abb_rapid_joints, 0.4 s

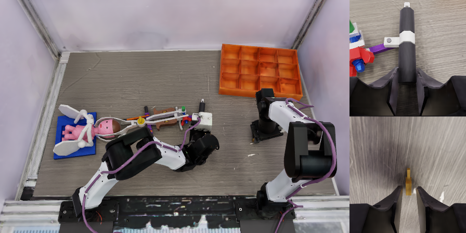R joints -2 93 52 -47 15 78, 263 -320 23, 4 -25 -97, -98 -18 0, 22. L joints -67 129 67 35 -55 -22, 320 -101 25, 95 -14 -27, -14 -99 -1, 24. Camera -162 -9 962, 49 1 -87, -1 -100 -2
T_ROB_R: MoveAbsJ [-1.5,93.1,52.2,-46.6,15.1,78.1], vmax, fine, tool0;
T_ROB_R: g_MoveTo 22.0;
T_ROB_L: MoveAbsJ [-66.7,129.2,66.7,35.4,-55.1,-22.2], vmax, fine, tool0;
T_ROB_L: g_MoveTo 24.0;

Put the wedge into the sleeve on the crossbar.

T_ROB_R: MoveAbsJ [-1.7,93.1,52.0,-46.0,15.1,77.5], vmax, fine, tool0;
T_ROB_R: g_MoveTo 0.0;
T_ROB_L: g_MoveTo 20.3;
